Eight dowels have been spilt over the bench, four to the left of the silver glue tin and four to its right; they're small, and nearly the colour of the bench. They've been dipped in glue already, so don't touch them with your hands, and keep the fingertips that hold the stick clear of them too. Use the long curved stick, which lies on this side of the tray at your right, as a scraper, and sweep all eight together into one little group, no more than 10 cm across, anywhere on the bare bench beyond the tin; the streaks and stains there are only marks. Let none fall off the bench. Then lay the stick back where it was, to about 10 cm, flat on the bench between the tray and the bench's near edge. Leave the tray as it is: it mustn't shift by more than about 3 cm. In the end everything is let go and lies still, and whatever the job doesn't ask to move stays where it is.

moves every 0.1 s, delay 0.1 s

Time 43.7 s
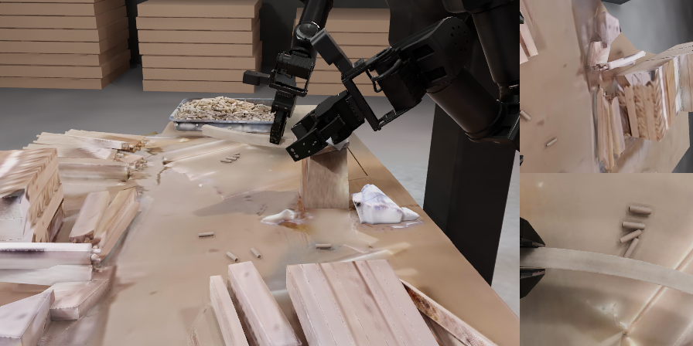C522 R513633630480598507530499595018e554529690 L510583473419558509512503599108e621579502

R507515491499511499490
R505520496499504498490
R504517501
R503512501
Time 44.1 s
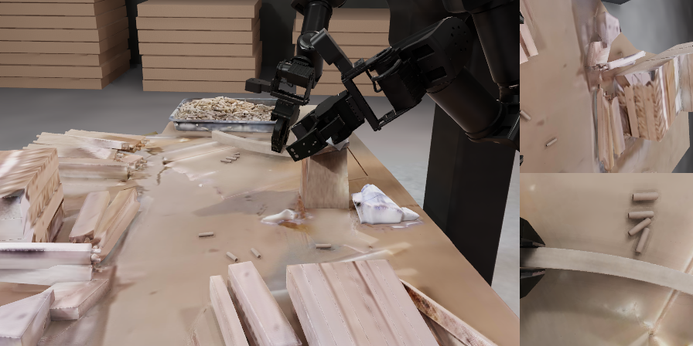C522 R514639627482598508540500592018e552534687 L510583473419558509512503599108e621579502

R499507497500497499490
R495503493500494500490
R488501485500490500490
R483501479500486500490
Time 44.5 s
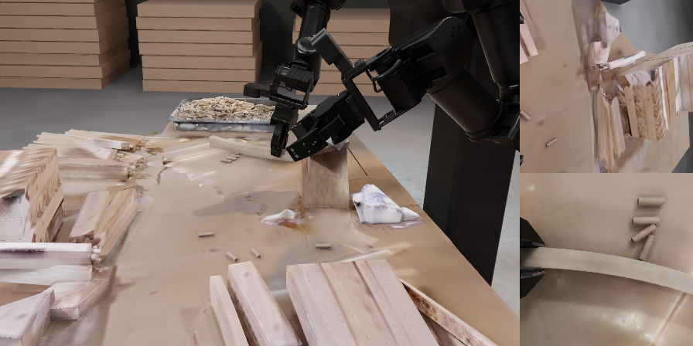C522 R512641624482598506531500595018e549536685 L510583473419558509512503599108e621579502

R480500475500485500490
R480499474500484501490
R483499472500483501490
R485500472501483500490
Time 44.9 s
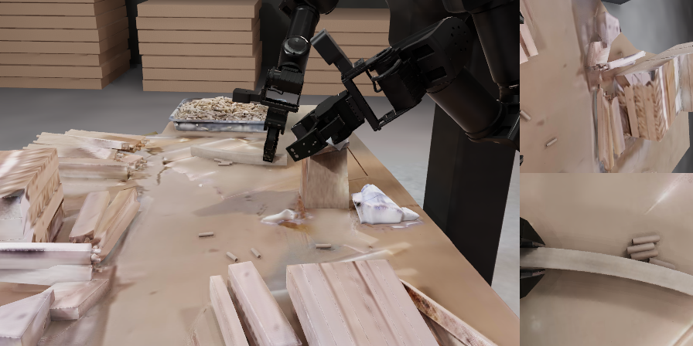C522 R505641613481598501508500600018e542537679 L510583473419558509512503599108e621579502

R489501471501483500490
R490500470500483501490
R495500470500483500490
R497500470500483500490
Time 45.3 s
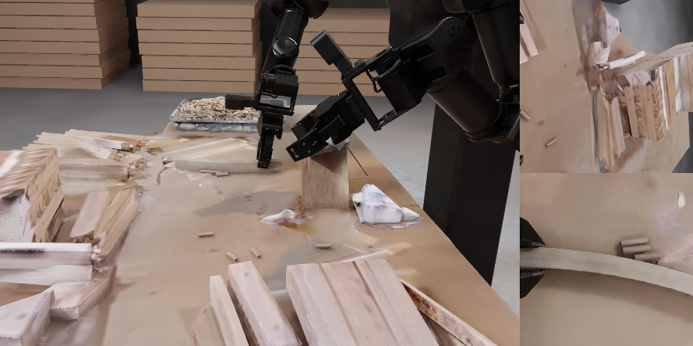C522 R502641601481598497482500598018e534539671 L510583473419558509512503599108e621579502

R499501470500483500490
R501501470501484500490
R502501477501488500490
R502500484500492500490
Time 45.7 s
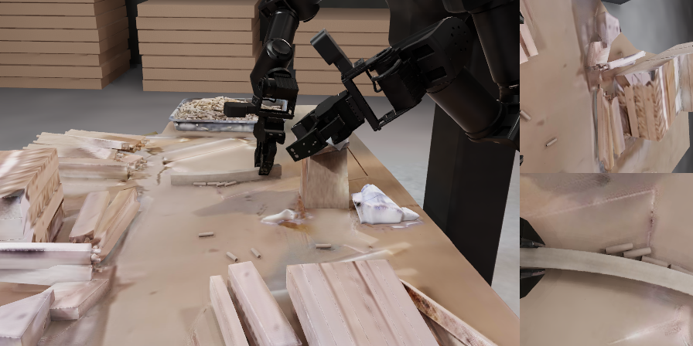C522 R503640589483598493461500592018e528539664 L510583473419558509512503599108e621579502

R500495498500496500490
R499489505
R496477514
R495466518
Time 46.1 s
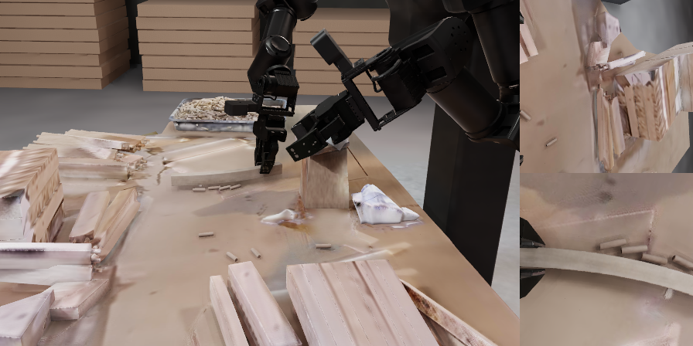C522 R503636590484598492457500590018e527537665 L510583473419558509512503599108e621579502

R494477512
R497492503
hold
hold
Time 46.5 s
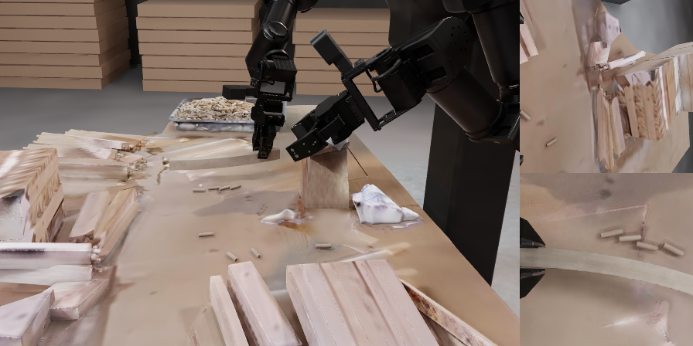C522 R501630593483598492458500591018e528533669 L510583473419558509512503599108e621579500

hold
L500500500499501500500e501499497
L501501500497504499500e504497488
L502503499495508497500e509492476
L504505499493511495500e511487464
L506506500490515494500e513481456
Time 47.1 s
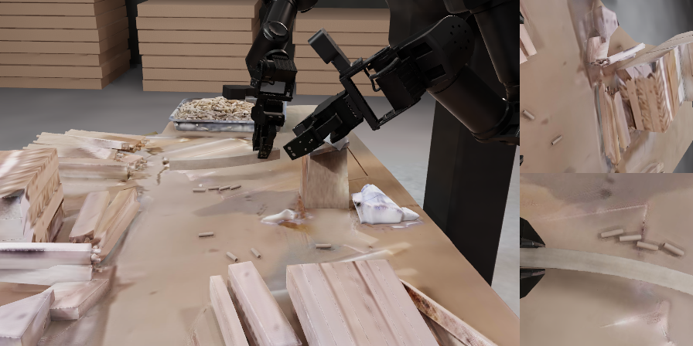C522 R502630593483598492458500591018e528533669 L511584474422561514524508597108e623575492

L507507501489517492500e513475450
L509509503490519490500e510468445
L511509506490522490500e506461443
L514511507490523489500e502456445
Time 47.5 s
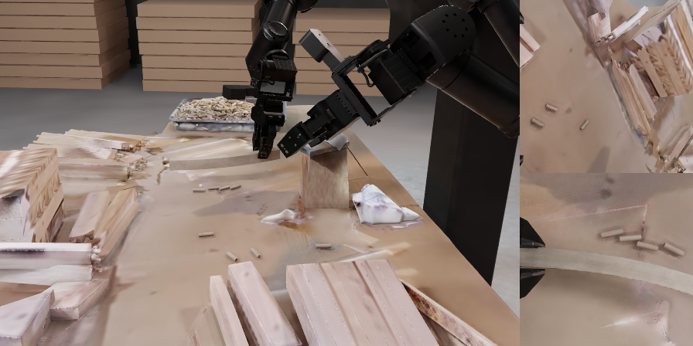C522 R502630593483598492458500591018e528533669 L513586477435572525552517584108e626563471

L516512508490523487500e495452447
L516511510491522486500e487450451
L517510512493521487500e482450457
L517510512494520487500e479451465
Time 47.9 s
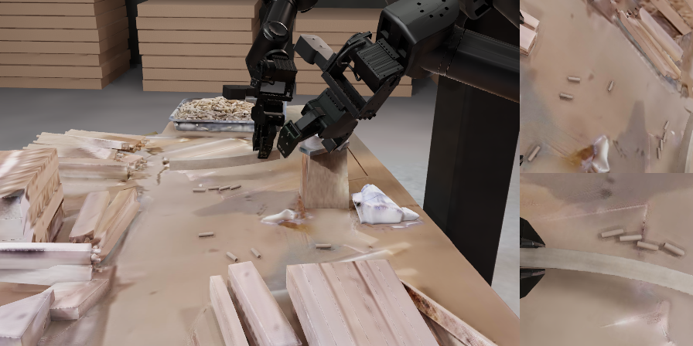C522 R502630593483598492458500591018e528533669 L520590482460585534579514560108e622544451

L517509510495518488500e476456472
L515507511496516489500e476462479
L514506509497512490500e478469485
L511505507498509493500e483477490
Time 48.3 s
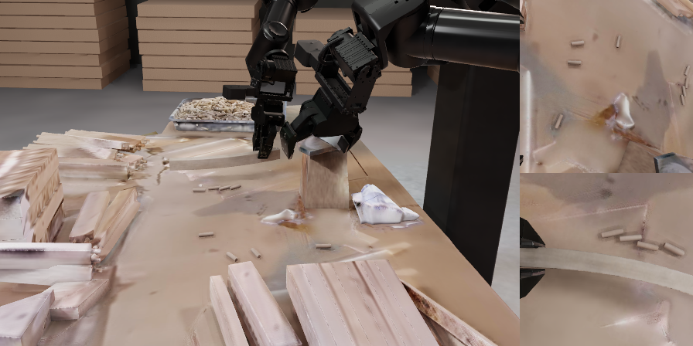C522 R502630593483598492458500591018e528533669 L526593487482592535592503540108e614529441

L506503504499506496500e490487495
L502502501e496495498
hold
hold
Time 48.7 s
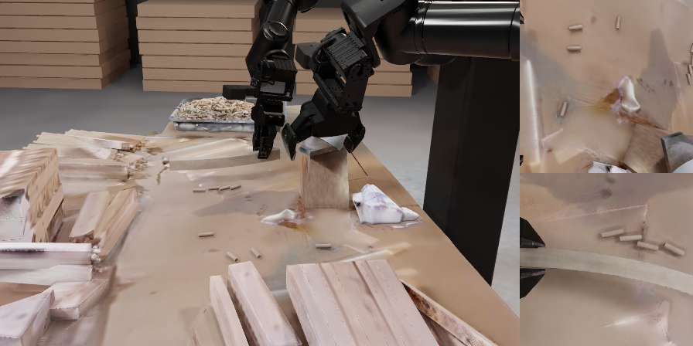C522 R502630593483598492458500591018e528533669 L527594488486593535594500535108e610524439

hold
hold
R501501499500493501490 L498504506500501500460
R503502498500485501490 L496508512499503500460
R503502496500482500490 L491511518498507500460
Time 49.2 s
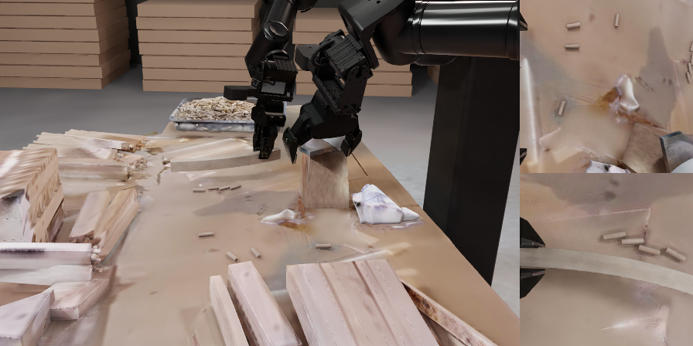C522 R503630593484598490448500585018e528533668 L527595490487593535594500534080e603518438

R501502496500483500490 L489515523498509500470
R500502497500483501490 L488516520496509500483
R501503497500482501490 L490519519495509499492
R502502497500482500490 L492520525498509498500
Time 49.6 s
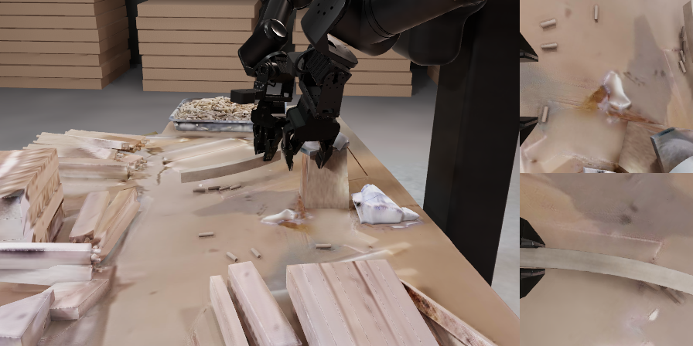C522 R504632591487598486427500569018e525531666 L521601500491594534598502522051e580499440

R502502497500483500490 L491519527498509499500
R501502497500483501490 L489519527498508500500
R502502496500482501490 L490518528498509500500
R503502495500482500490 L489518527498509500500
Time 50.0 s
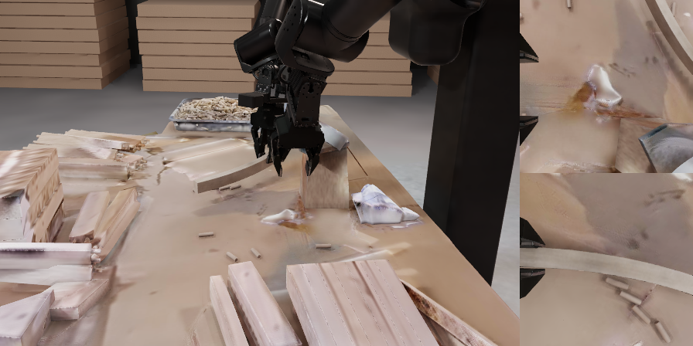C522 R505633591490598483412500548018e523529664 L517609511496595532600501509051e560497448

R503502496500482500490 L489517528499509499500
R504502496500482500490 L488518527499508499500
R504502497501482500490 L488518527498508500500
R504502496501482500490 L489517528498508500500
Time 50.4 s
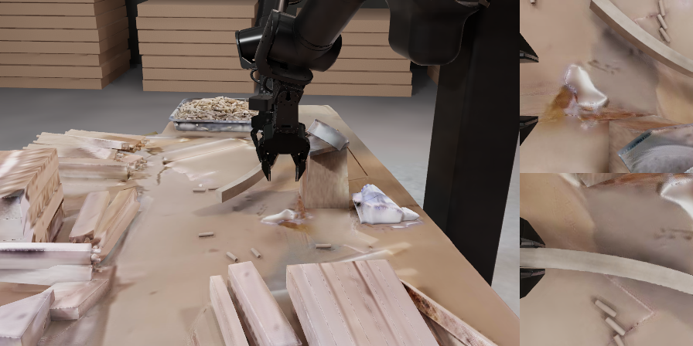C522 R507634589496598481403500523018e520526661 L512616522500596529600501497051e545500458

R503502496500482501490 L489517528499509500500
R504504496500482501490 L488517528499509500500
R505507497500483500490 L488517527498508500500
R503513498500489499490 L489519526499508500500
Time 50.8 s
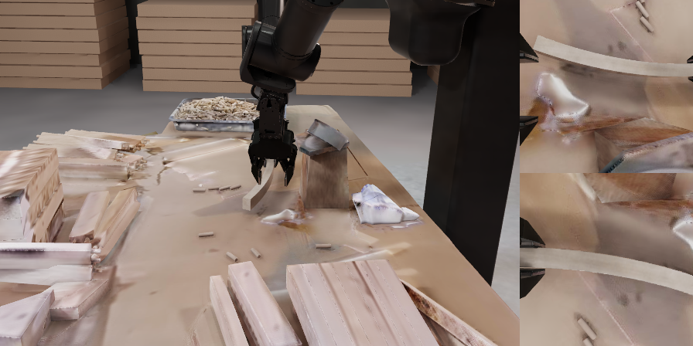C522 R508636588500598481400499497018e519525658 L508623533504596527599500485051e535506470

R501518500500496500490 L490522524499507500500
R500516501 L494527516499505500500
R503512500 L496530511500503500500
R501506499 L499528503
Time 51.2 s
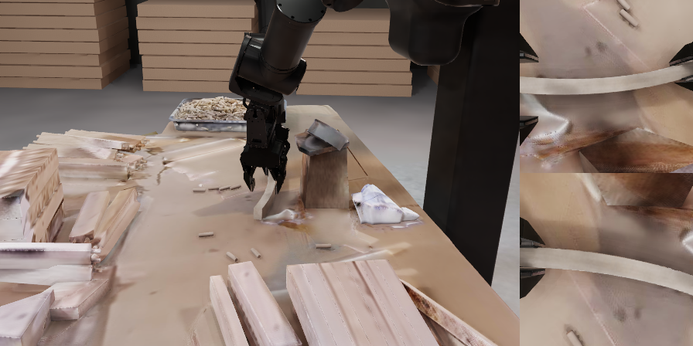C522 R508641588500598481400499493018e518526656 L504634540505597525597501477051e530513479

R501503499 L501524501
L501517500
L501512500
R500501500500500500529 L499505500500500500460
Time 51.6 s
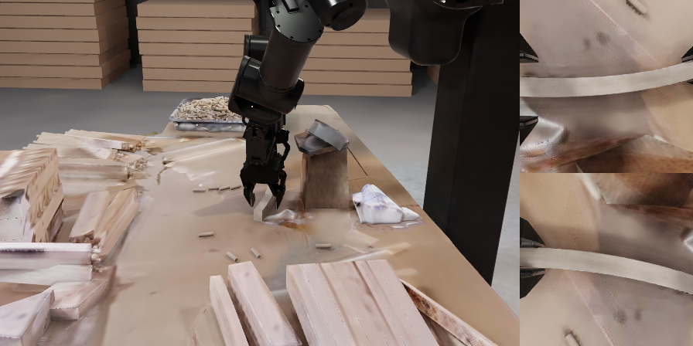C522 R508642588500598481400499493018e518527656 L505641541506596526597500477051e530519481

R500500500500500500529 L499502500500500500460
R501500500500500500523 L500500500500500500462
R500500500500500500506 L501500501500501500480
L501500500500501500482
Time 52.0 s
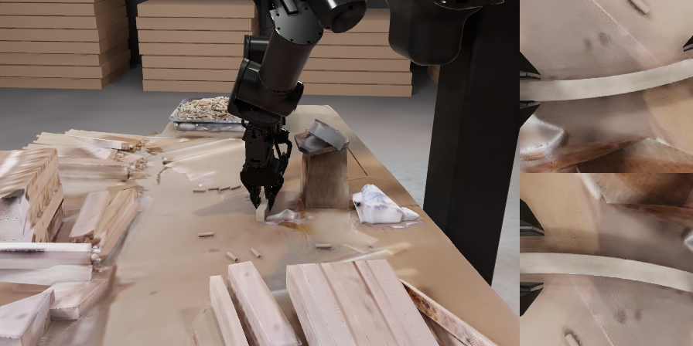C522 R508642588500598481400499493045e518527656 L504641541506596526597500477019e530520481

L501500500500500500482
L501500500500500500482
R500485502 L501496500
R499470504 L501492500
R495462503 L499489500
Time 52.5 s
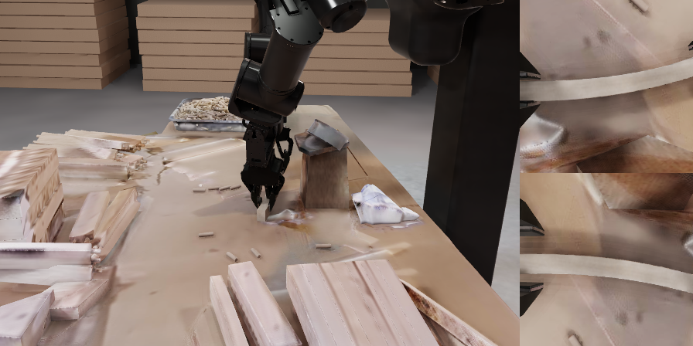C522 R509637589501598481400500493045e518524658 L505640541506596525597500477019e530519480

R486470508 L499484492500499501490
R479479514 L502479484500498500490
R473487519 L503485474500496500490
R472491520 L505494468500495501490
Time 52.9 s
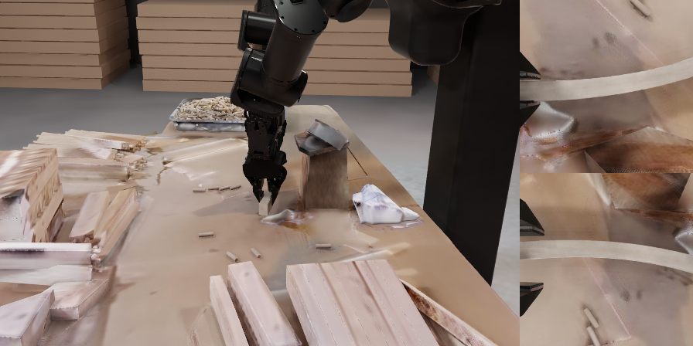C522 R502628594501598480400500492045e520517663 L506634535506596526598499480019e532515475

R472490520 L508498466500495501490
R474486519 L508497467500495500490
R479476515 L506497471500496500490
R484468511 L505497474500497501490
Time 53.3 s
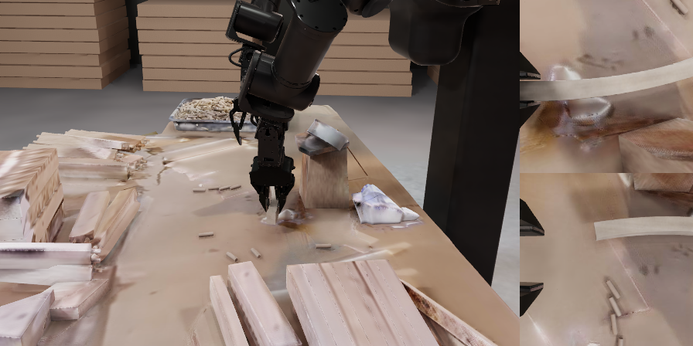C522 R493622601501598481400500493045e522513667 L509634521504597526599500487019e538512465

R488470506 L505498480500498501490
R492483502 L506498476500497500490
R497494500 L508497471500496500490
L509497467500496500490
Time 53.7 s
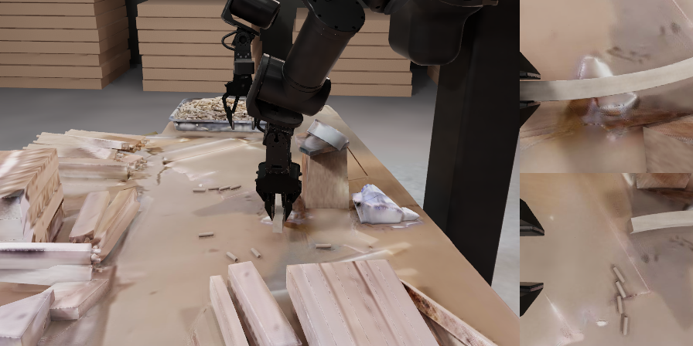C522 R490615603501598481400499493045e523508670 L512634510502597526600500492019e545510458

L510497469500497500490
L511497468500497501490
L512497469
L514497469500498500490
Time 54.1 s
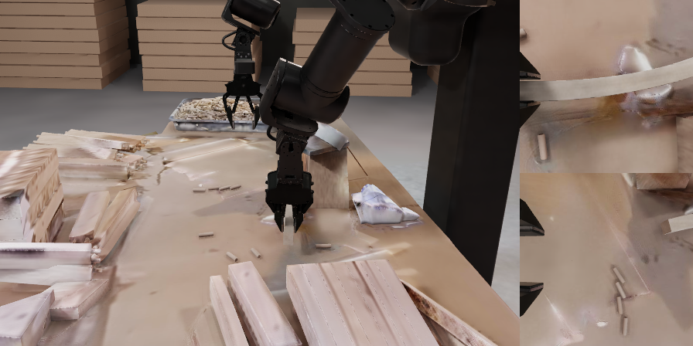C522 R490615603501598481400499493045e523508670 L517633497501597526600500495019e554509450

L514496470
L516496471
L517496472
L521496475501502500490
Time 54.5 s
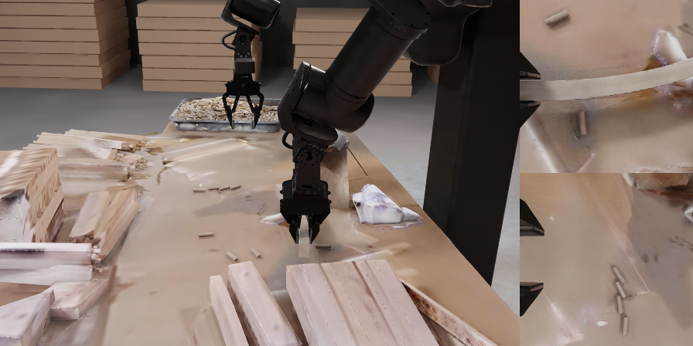C522 R490614603500598481400499493045e523508670 L524632485501597525600500496019e564507444

L523496477500503500490
L513497487
L513497494501504500490
L517496496501507501490
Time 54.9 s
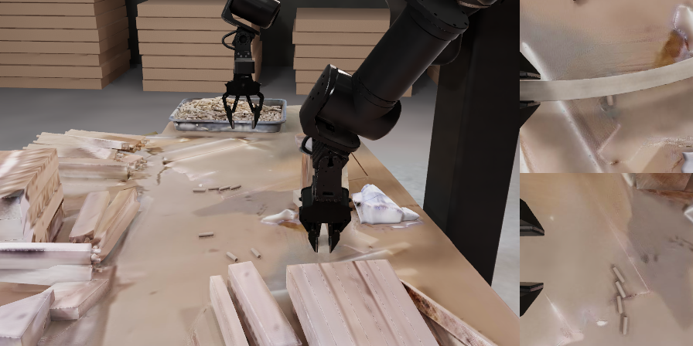C522 R490614603500598481400499493045e523508670 L532631478503597526600500490019e573506440

L520497495500506500490
L510497499500503500490
L506497502501503501490
L508498503501505501490
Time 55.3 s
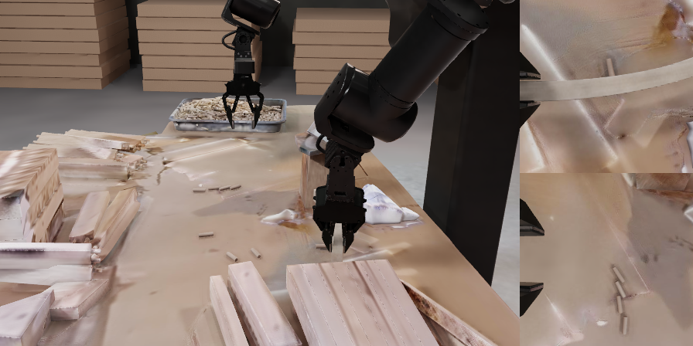C522 R490614603500598481400499493045e523508670 L538631477504597525599500484019e578506439

L510498504500505500490
L507498503500504500490
L505498503
L505498502500502500490
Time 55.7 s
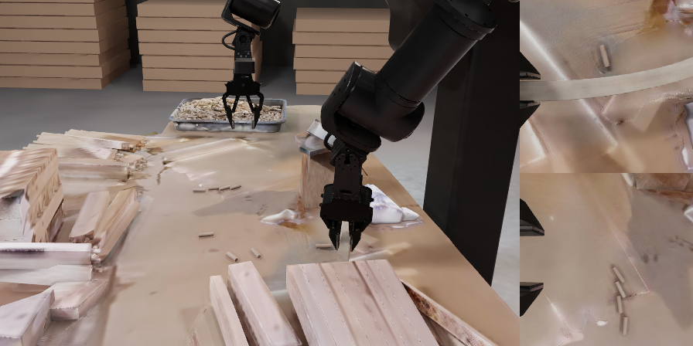C522 R490614603500598481400499493045e523508670 L541631478506597525598500479019e579505439

L505498502500503500490
L504499502500503500490
L504499503501503500490
L503498503
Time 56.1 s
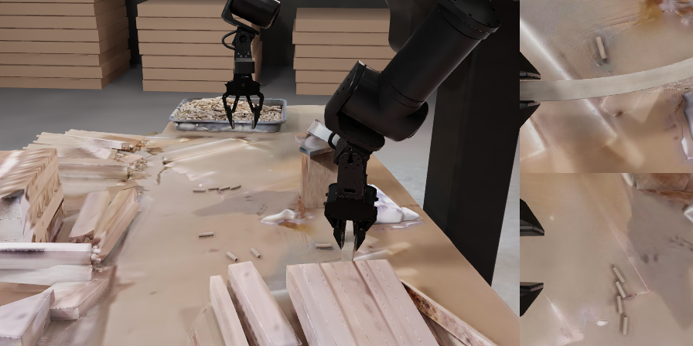C522 R490614603500598481400499493045e523508670 L543631479507597525597499475019e580505438

hold
hold
hold
hold
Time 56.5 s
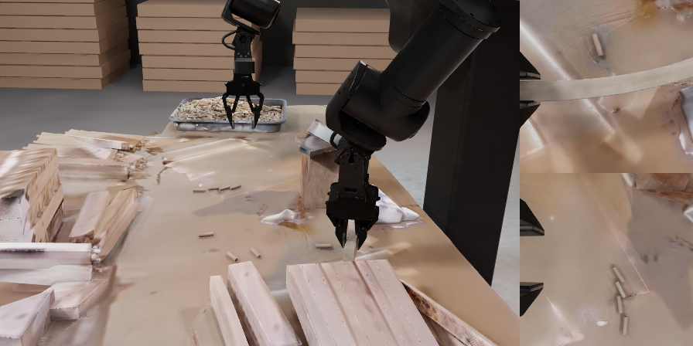C522 R490614602500598481400499493045e523508670 L544630479507596526597500474019e579506439

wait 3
L499512500499500501490
L499523500
L502524500499500499490
L503521500499500499490
L501515501
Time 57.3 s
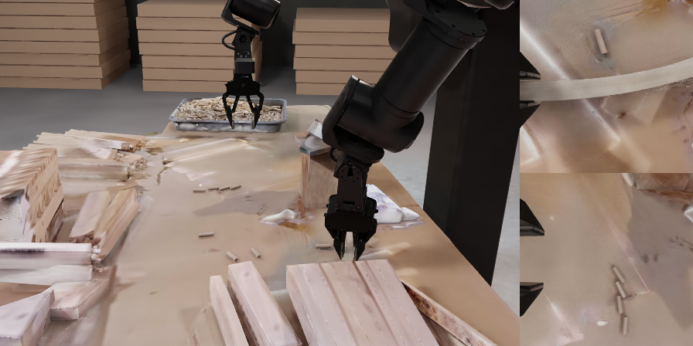C522 R490614602500598481400499493045e523508670 L543638479506597524597500474019e574509440

L501510500
L494504500499498500490
L488502501500496500490
L477501500500493501490
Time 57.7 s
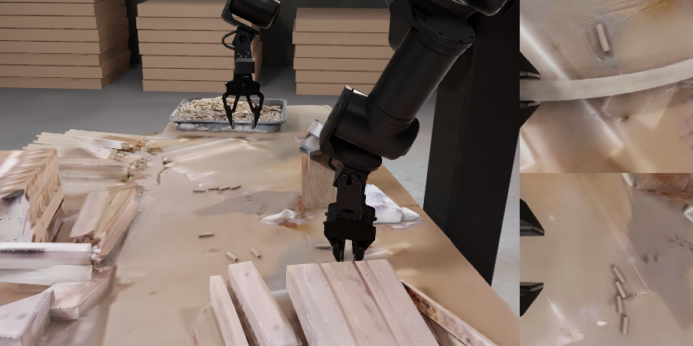C522 R490614602500598481400499493045e523508670 L541641479506597524597500477019e570511441

L470501500500491501490
L465500500500492501490
L465500500500493500490
L466501500499493500490
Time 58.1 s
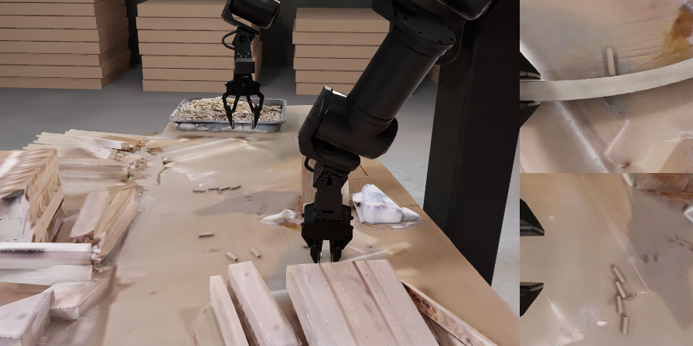C522 R490614602500598481400499493045e523508670 L529641479503597524599500489019e565512444

L466501500499494501490
L467501500500495500490
L467501499500496500490
L466500499500497501490
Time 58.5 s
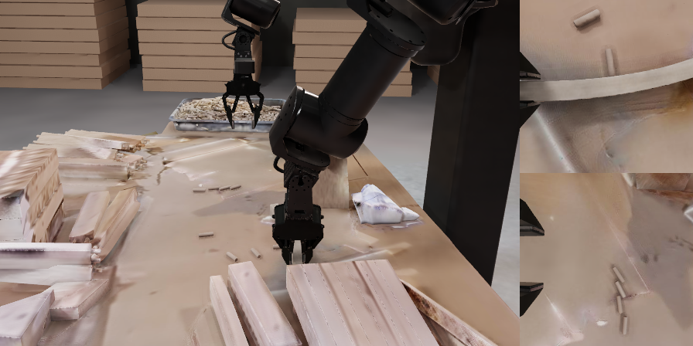C522 R490614602500598481400499493045e523508670 L515641478501597524600500497019e558514448

L466500499
L466501499
L466501500500499500490
L466501499
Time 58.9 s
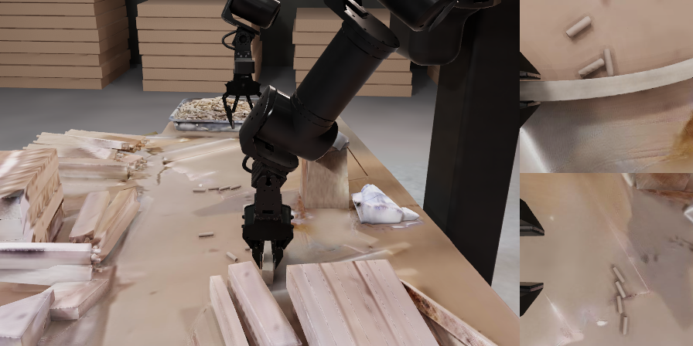C522 R490614602500598481400499493045e523508670 L502641478501597524600500499019e552517453

L466501499500501501490
L466501499500502501490
L467501499500503500490
L466501498500504500490
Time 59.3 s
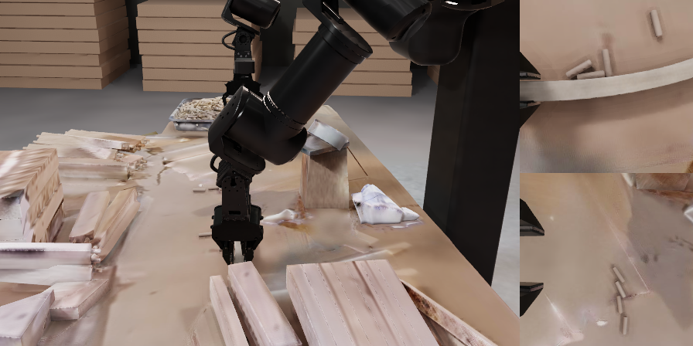C522 R490614602500598481400499493045e523508670 L488640477502597523600499495019e545523460

L467502498500504501490
L474502498
L483502499500502500490
L495496500
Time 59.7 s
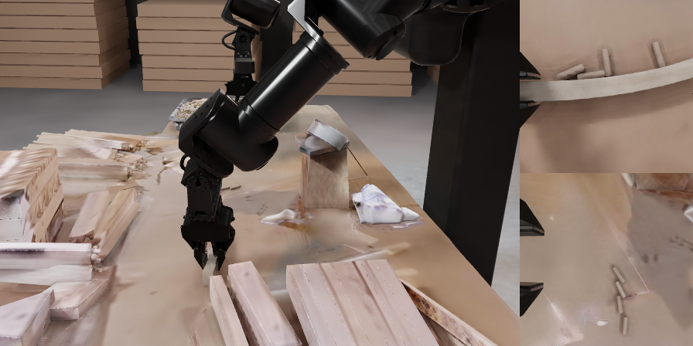C522 R490614602500598481400499493045e523508670 L478640476503597523600499490019e541528466

L503490502
L511475502
L516464503
L509474503
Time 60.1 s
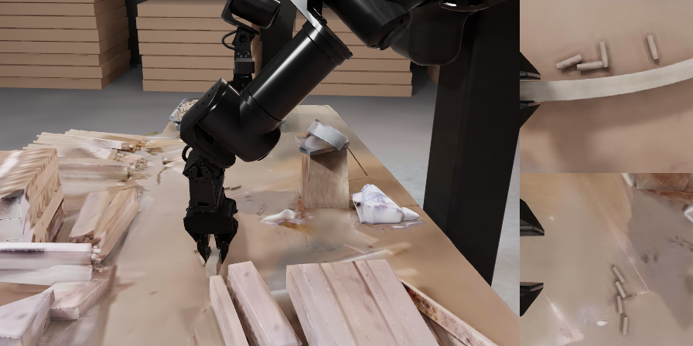C522 R490614602500598481400499493045e523508670 L483633476503597523600499490019e542523463

L500490503
hold
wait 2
L504501505501491501490
L509502509501483501490
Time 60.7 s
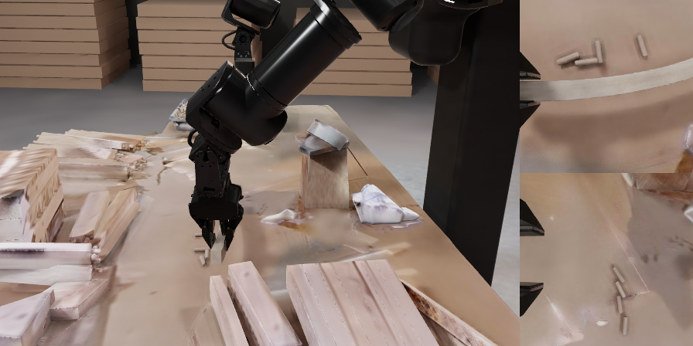C522 R490614602500598481400499493045e523508670 L483631477500597523600501496019e545517458

L513501512501482499490
L511499513501482500490
L509499512500482501490
L510499510500482500490
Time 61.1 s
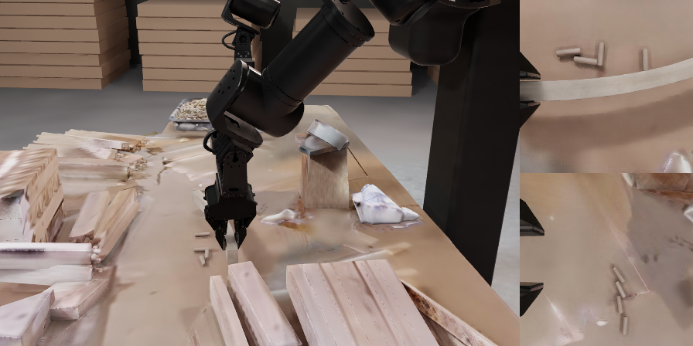C522 R490614602500598481400499493045e523508670 L489632481494597522597500524019e549514455

L510499509501482500490
L509499507501481500490
L509500505501481500490
L510501506501482500490
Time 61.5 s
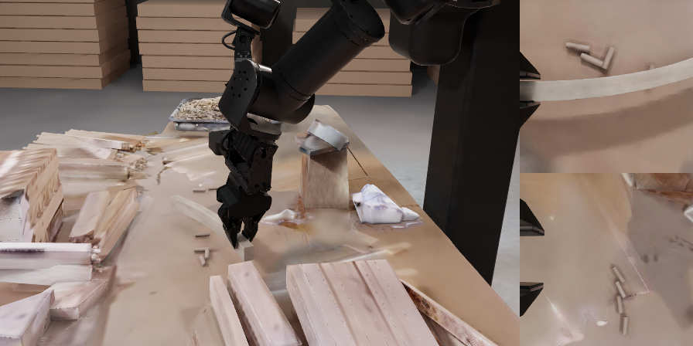C522 R490614602500598481400499493045e523508670 L493632483488597520586500551019e552514452

L512502503501482500490
L511501503501482500490
L511501500500481500490
L510501500500481500490
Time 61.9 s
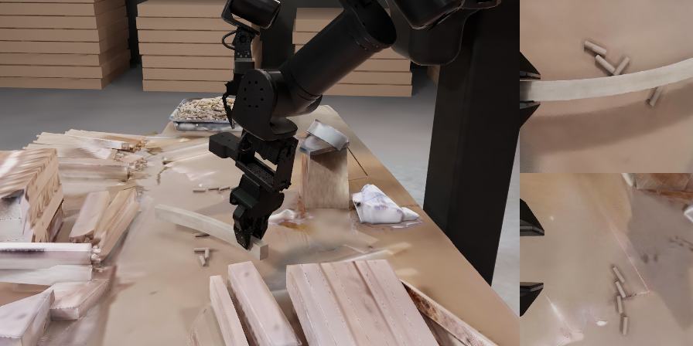C522 R490614602500598481400499493045e523508670 L497632483482597516569501573019e557515449

L511502498501482500490
L511502497501482500490
L511502495501481500490
L509502495501481500490
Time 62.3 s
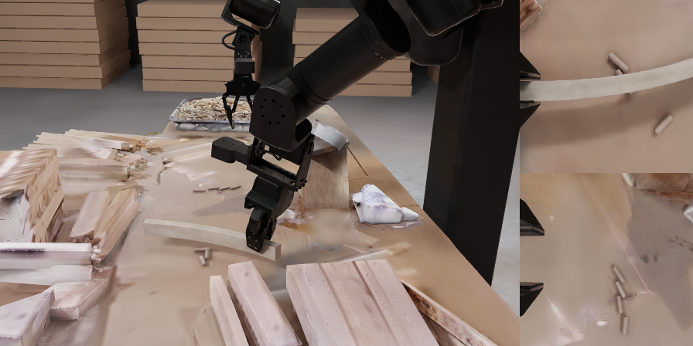C522 R490614602500598481400499493045e523508670 L502633481479597511546500589019e561517446

L509502492500481500490
L510502492500481500490
L510504491501481500490
L510507490501482500490
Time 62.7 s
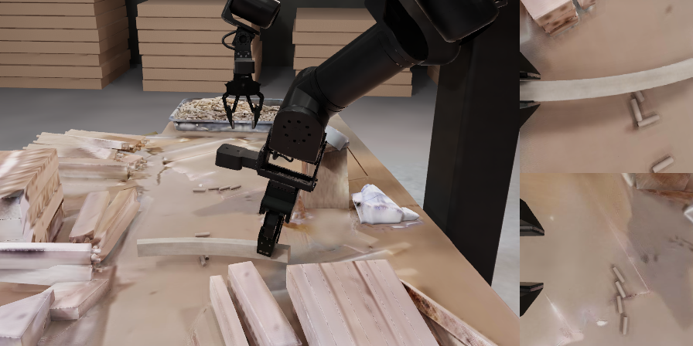C522 R490614602500598481400499493045e523508670 L505634477477597504519500598019e566519444

L507513493500489500490
L504518498500496499490
L502515500
L502511500
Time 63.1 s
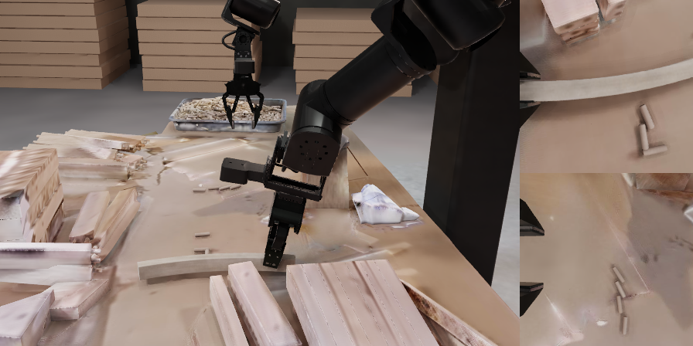C522 R490614602500598481400499493045e523508670 L507639475477597502509500600019e567522444

L500506507
L498503514
L496501525500498500490
L494500534
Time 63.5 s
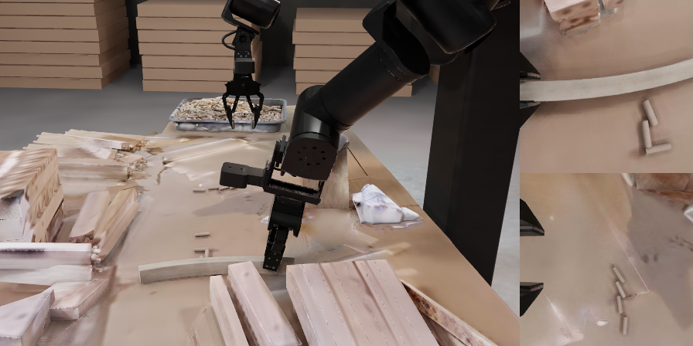C522 R490614602500598481400499493045e523508670 L506641480477597500506501600019e564523446

L493500538501499500490
L493500537
L494500537501499500490
L494500538
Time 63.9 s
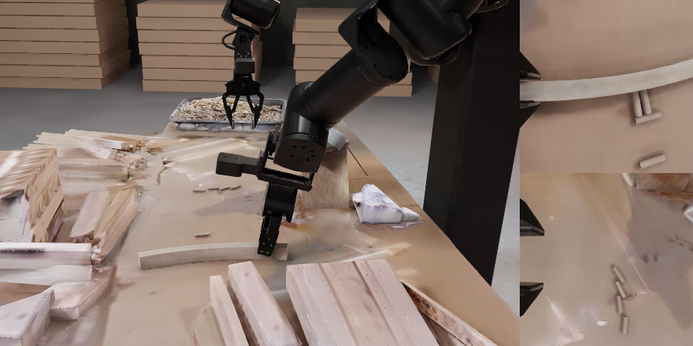C522 R490614602500598481400499493045e523508670 L503641494477597500505501600019e557526451

L494500537
L494500537
L494500537
L494500537501501500490
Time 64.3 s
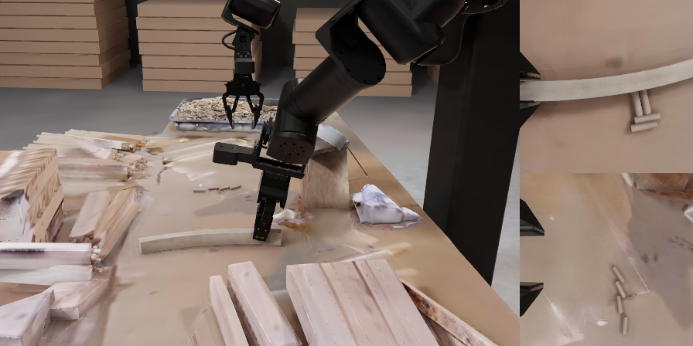C522 R490614602500598481400499493045e523508670 L501641509477597501505500600019e550529457

L494500536500502500490
L494500536500503500490
L494500536501504500490
L494500535500504500490
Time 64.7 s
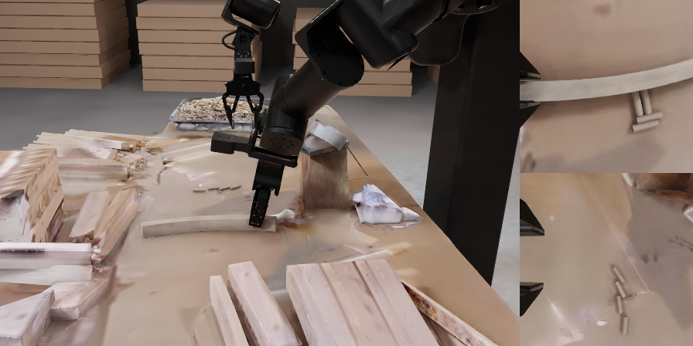C522 R490614602500598481400499493045e523508670 L499641524477597502509500600019e544532465

L495500536500505500490
L496500537501506500490
L496500535500508500490
L496500535500509500490
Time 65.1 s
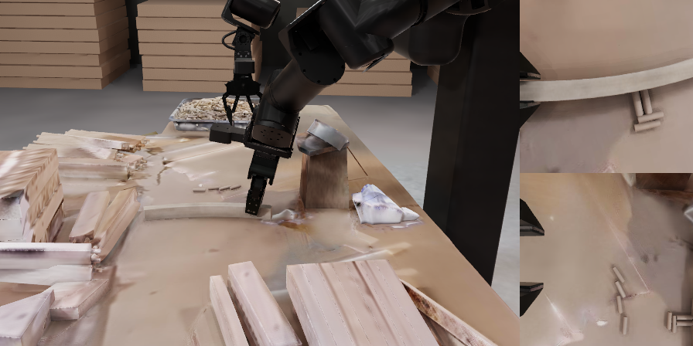C522 R490614602500598481400499493045e523508670 L497641538478597504519500598019e537534475

L497500537500512500490
L497499536500514500490
L497499527500512500490
L497499518500509500490
